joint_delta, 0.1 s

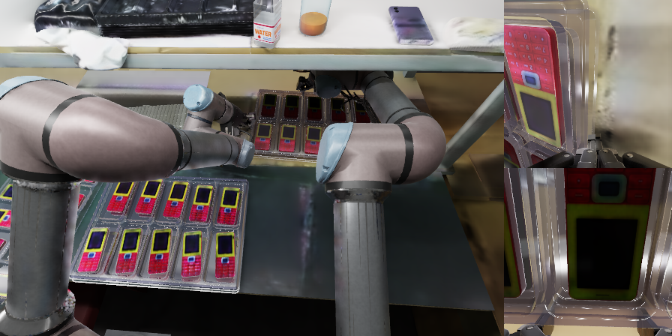R joints 91 -23 40 -125 -91 5, 945 -168 5, 32 -2 -95, 7 100 0, 88. L joints 68 -46 95 -174 -102 -28, 753 85 20, 44 -40 -80, 5 91 -42, 0. Camera 65 -3 754, 56 7 -83, 7 -100 -4

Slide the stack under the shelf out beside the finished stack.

R487454592453508476500 L467481540471525465501
